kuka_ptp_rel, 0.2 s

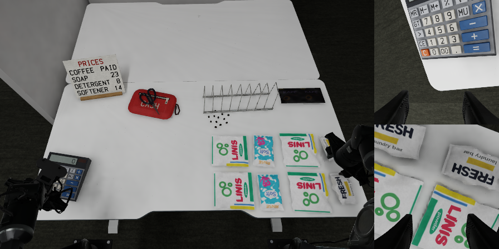R joints -26 89 -57 -11 54 51, 258 -471 143, 7 -21 -98, -94 -33 0, 51. L joints 20 58 -29 25 47 29, 167 440 160, 23 43 -87, -34 -81 -49, 52. Camera 14 -7 861, 48 2 -88, 0 -100 -2

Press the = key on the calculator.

R: GRIP(52.0)
L: PTP_REL {A1 0.00, A2 0.19, A3 0.15, A4 0.07, A5 -0.19, A6 0.18}
